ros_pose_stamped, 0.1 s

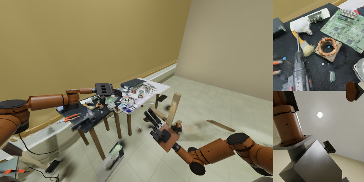R 422 -176 229, -36 0 93, -15 -99 -5, 150, tips -94 -45 167, -184 -206 116, -160 -231 112, -37 -90 42, -19 -109 35. L 782 277 119, 17 25 -95, 89 -45 5, 151, tips -95 46 167, -183 207 115, -160 232 111, -36 90 44, -18 109 35. Base. Camera 91 -1 657, 85 0 -53, 0 -100 0
right_pose: {position: {x: 0.4222, y: -0.1760, z: 0.2289}, orientation: {x: -0.184, y: -0.013, z: 0.980, w: 0.077}}
right_gripper: {position: 0.1500}
right_thumb: {thumb_x: -0.0936, thumb_y: -0.0452, thumb_z: 0.1672}
right_index: {index_x: -0.1837, index_y: -0.2064, index_z: 0.1156}
right_middle: {middle_x: -0.1602, middle_y: -0.2309, middle_z: 0.1119}
right_ring: {ring_x: -0.0373, ring_y: -0.0903, ring_z: 0.0423}
right_little: {little_x: -0.0189, little_y: -0.1090, little_z: 0.0353}
left_pose: {position: {x: 0.7824, y: 0.2771, z: 0.1187}, orientation: {x: -0.840, y: -0.520, z: -0.140, w: 0.060}}
left_gripper: {position: 0.1510}
left_thumb: {thumb_x: -0.0949, thumb_y: 0.0461, thumb_z: 0.1670}
left_index: {index_x: -0.1827, index_y: 0.2071, index_z: 0.1154}
left_middle: {middle_x: -0.1596, middle_y: 0.2318, middle_z: 0.1109}
left_ring: {ring_x: -0.0363, ring_y: 0.0902, ring_z: 0.0437}
left_little: {little_x: -0.0183, little_y: 0.1091, little_z: 0.0354}
base: {forward: 0.0000, left: 0.0000, turn_left: 0.000}

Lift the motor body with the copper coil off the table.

right_pose: {position: {x: 0.4223, y: -0.1763, z: 0.2291}, orientation: {x: -0.185, y: -0.013, z: 0.980, w: 0.077}}
right_thumb: {thumb_x: -0.0940, thumb_y: -0.0457, thumb_z: 0.1671}
right_index: {index_x: -0.1836, index_y: -0.2064, index_z: 0.1157}
right_middle: {middle_x: -0.1602, middle_y: -0.2308, middle_z: 0.1119}
right_ring: {ring_x: -0.0377, ring_y: -0.0906, ring_z: 0.0417}
right_little: {little_x: -0.0189, little_y: -0.1091, little_z: 0.0351}
left_pose: {position: {x: 0.7832, y: 0.2771, z: 0.1173}, orientation: {x: -0.841, y: -0.520, z: -0.140, w: 0.060}}
left_gripper: {position: 0.1410}
left_thumb: {thumb_x: -0.0949, thumb_y: 0.0491, thumb_z: 0.1657}
left_index: {index_x: -0.1747, index_y: 0.2008, index_z: 0.1242}
left_middle: {middle_x: -0.1512, middle_y: 0.2248, middle_z: 0.1207}
left_little: {little_x: -0.0183, little_y: 0.1091, little_z: 0.0353}
base: {forward: -0.0001, left: 0.0002, turn_left: 0.000}
